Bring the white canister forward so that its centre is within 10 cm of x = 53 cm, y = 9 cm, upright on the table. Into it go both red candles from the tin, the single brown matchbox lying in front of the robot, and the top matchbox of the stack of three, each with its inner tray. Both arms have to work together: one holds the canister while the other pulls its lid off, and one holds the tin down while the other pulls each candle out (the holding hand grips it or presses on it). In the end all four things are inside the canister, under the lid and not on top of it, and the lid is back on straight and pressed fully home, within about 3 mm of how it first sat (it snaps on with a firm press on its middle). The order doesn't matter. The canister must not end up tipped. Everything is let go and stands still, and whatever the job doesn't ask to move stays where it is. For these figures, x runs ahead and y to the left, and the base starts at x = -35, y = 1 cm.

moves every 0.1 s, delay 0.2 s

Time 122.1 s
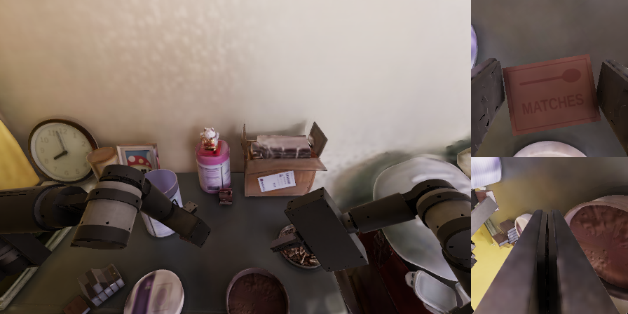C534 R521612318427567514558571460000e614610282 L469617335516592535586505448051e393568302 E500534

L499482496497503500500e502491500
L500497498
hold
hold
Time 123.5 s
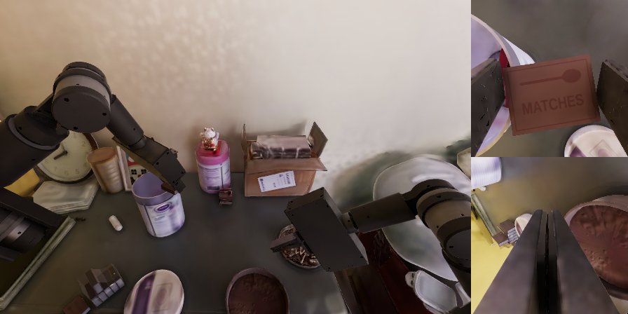C534 R521612318427567514558571460000e614610282 L456594354521593530579502438051e394562303 E500534

L469507519497502501500e500503500
L476508512497502501500e500503500
L486506506e501501500
L495502502e501500500
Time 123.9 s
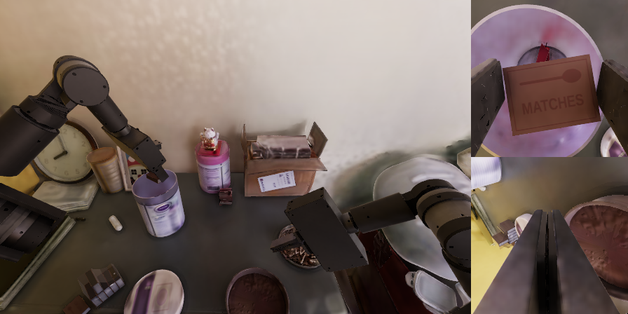C534 R521612318427567514558571460000e614610282 L442596365520595525576501435051e394563303 E500534

hold
hold
hold
hold
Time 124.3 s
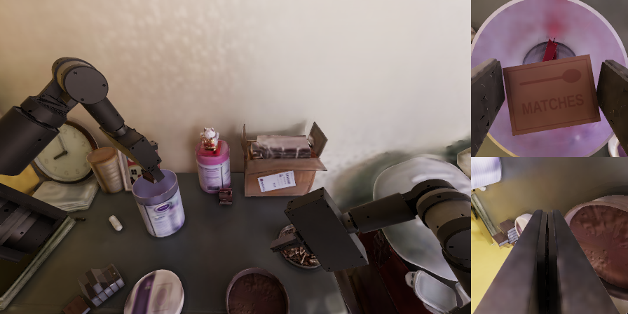C534 R521612318427567514558571460000e614610282 L440597366520595524576501435051e394564303 E500534

L501508501498500501500e505500501
L502528503494500504500e513504501
L502549503491500507500e522508501
L500558500490500508500e525511500
L498553498491500508500e524511499
L497535498494500505500e517506499
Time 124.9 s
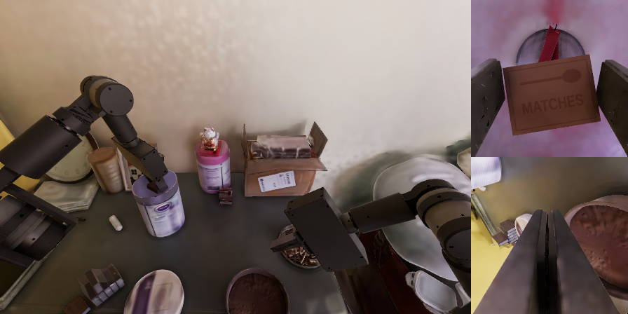C534 R521612318427567514558571460000e614610282 L440611366513598515576499435051e400566303 E500534

L499514499498500502500e506503500
L500502500
hold
hold
